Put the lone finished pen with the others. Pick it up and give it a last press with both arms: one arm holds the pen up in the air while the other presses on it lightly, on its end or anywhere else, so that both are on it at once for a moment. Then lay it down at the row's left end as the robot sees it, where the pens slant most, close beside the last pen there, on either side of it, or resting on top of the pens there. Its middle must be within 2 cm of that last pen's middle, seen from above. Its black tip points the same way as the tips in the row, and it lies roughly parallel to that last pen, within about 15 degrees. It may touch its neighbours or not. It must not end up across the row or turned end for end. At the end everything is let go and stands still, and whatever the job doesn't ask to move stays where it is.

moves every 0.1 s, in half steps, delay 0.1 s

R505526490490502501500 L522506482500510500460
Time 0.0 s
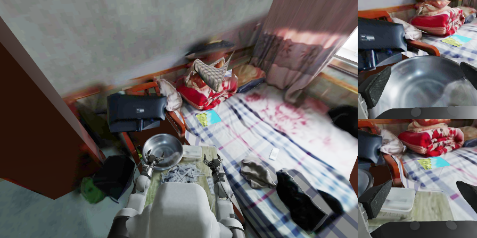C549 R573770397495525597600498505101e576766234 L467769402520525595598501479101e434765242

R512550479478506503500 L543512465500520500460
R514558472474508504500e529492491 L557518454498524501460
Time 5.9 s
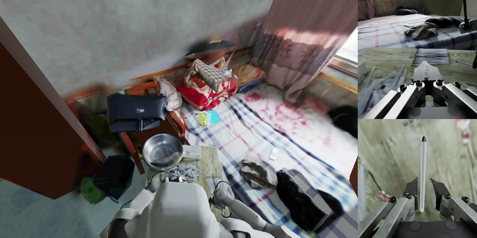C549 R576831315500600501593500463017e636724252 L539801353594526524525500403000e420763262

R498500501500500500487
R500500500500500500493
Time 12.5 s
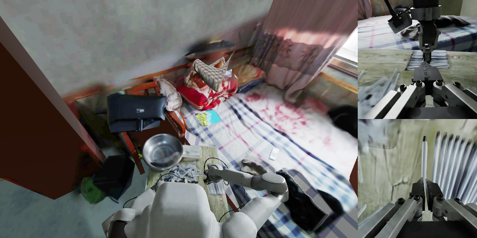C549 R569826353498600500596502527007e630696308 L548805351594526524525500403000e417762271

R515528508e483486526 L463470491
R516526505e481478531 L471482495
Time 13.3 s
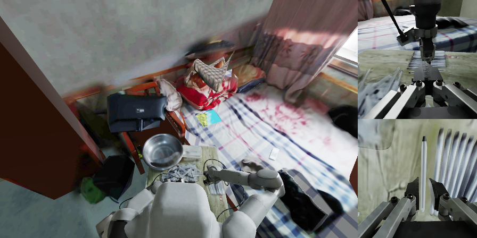C549 R569831353499600500596501527018e627695313 L543801349594525524525500403000e412759269

R512502505501502497494e497494505
R508502504e496494506
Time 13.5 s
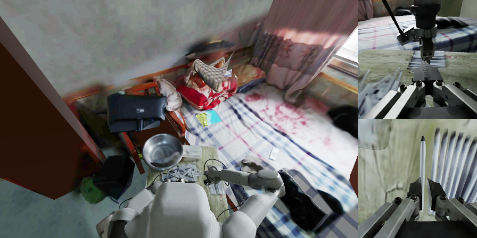C549 R570832353499600501597501526012e627694312 L543801349594525524525500403000e412759269

R503500503
hold
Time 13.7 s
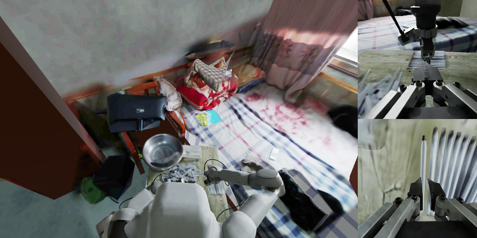C549 R571832353500600501597500526012e626694313 L543801350594525524525500403000e412759269

hold
R499482503
R501466502
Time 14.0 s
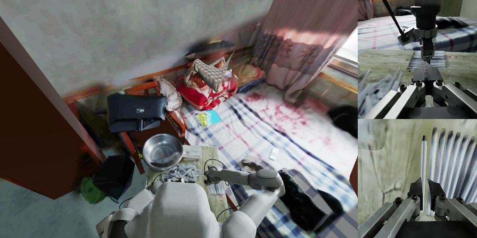C549 R571831353500600501597500526012e627694313 L543801350594525524525500403000e412759269

R500452500500500500518
R498452501500500500518e501454504
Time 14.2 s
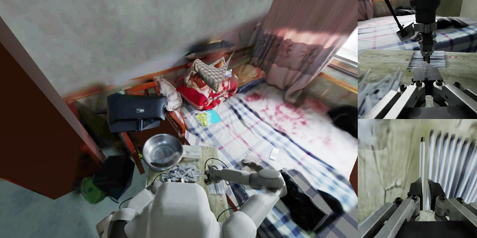C549 R571828353500600501597500525014e628691312 L543801350594525524525500403000e412759269

R495456504501498502513e497450509
R500472500
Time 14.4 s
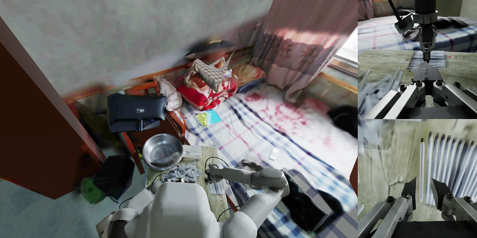C549 R571823354499600501597500525027e628687312 L543801350594525524525500403000e412759269

R501480496
R500480494e492470509
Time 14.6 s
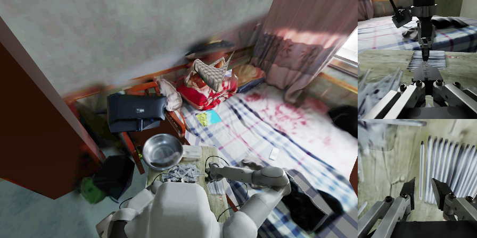C549 R571820354499600501597501526029e628684312 L543801350594525524525500403000e412759269

R501480497e490464514
R503482501
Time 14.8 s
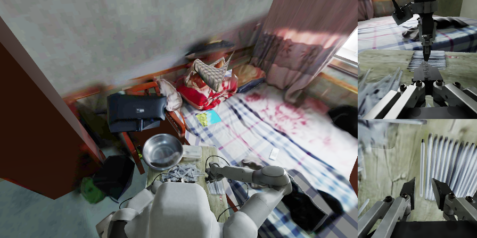C549 R571818354499600501597501526029e628682312 L543801350594525524525500403000e412759269

R501486497
R499486496
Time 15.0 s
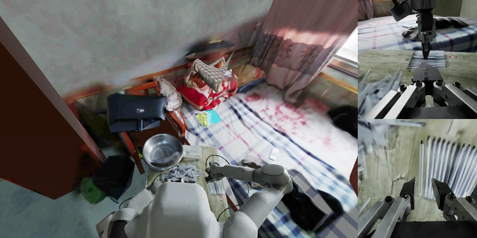C549 R571817354499600501597501526029e627679313 L543801350594525524525500403000e412759269

R501486496e485468513
R501490497e481464519
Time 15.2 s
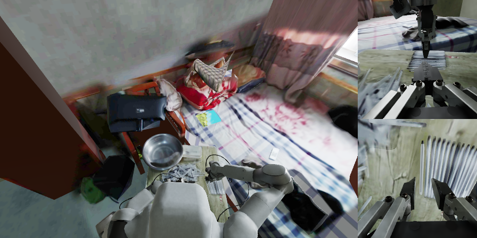C549 R571815354499600501597501526029e627678313 L543801350594525524525500403000e412759269

R504494499
R503500497
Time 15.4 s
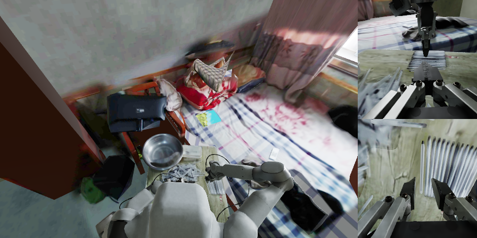C549 R571814354499600501597501526029e625674315 L543801350594525524525500403000e412759269

hold
hold
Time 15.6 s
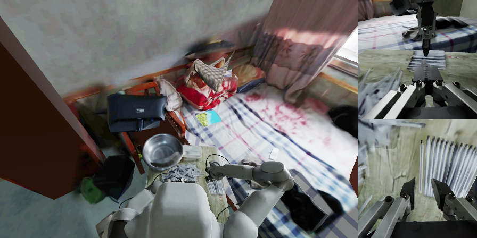C549 R571814354499600501597500526029e625674315 L543801350594525524525500403000e412759269

hold
hold
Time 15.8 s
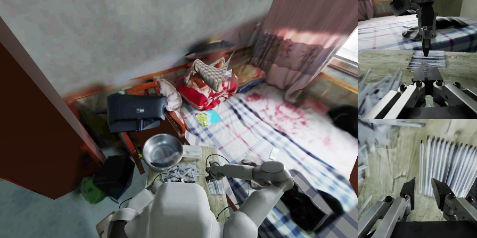C549 R571814354499600501597500526029e625674315 L543801350594525524525500403000e412759269

hold
hold
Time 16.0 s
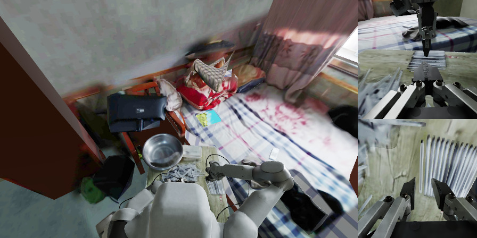C549 R571814353499600501597500526029e625674315 L543801350594525524525500403000e412759269

hold
hold
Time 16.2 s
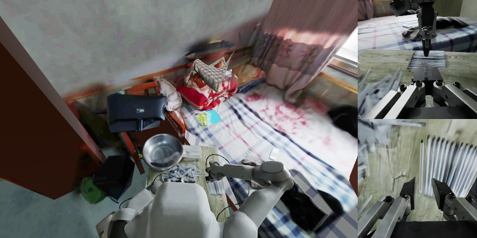C549 R571814353499600501597501526029e625674315 L543801350594525524525500403000e412759269

hold
hold
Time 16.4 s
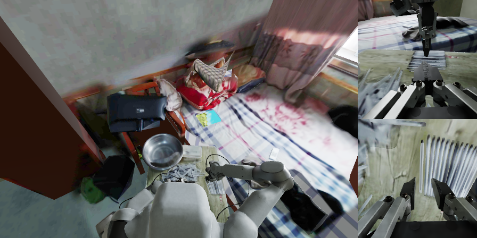C549 R571814353499600501597501526029e625674315 L543801350594525524525500403000e412759269

hold
hold
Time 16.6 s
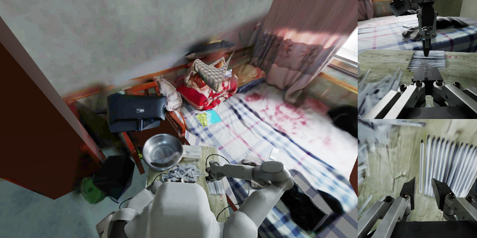C549 R571814353499600501597501526029e625674315 L543801350594525524525500403000e412759269

done
